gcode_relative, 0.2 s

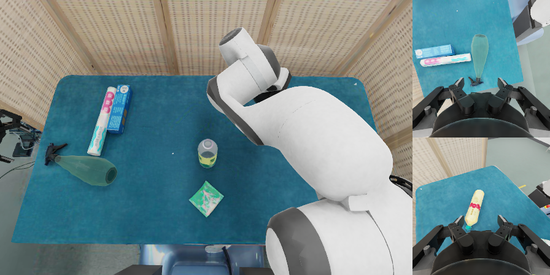R 591 -256 195, -29 -57 -77, -90 43 2, 85. L 454 532 255, -4 -17 -98, -97 23 0, 85. Camera 244 -20 890, 36 1 -93, 2 -100 0

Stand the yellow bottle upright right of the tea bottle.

T1 G91 G1 X4.4 Y-11.9 Z-15.6 A1.2 B-0.8 C-2.1 S85.0
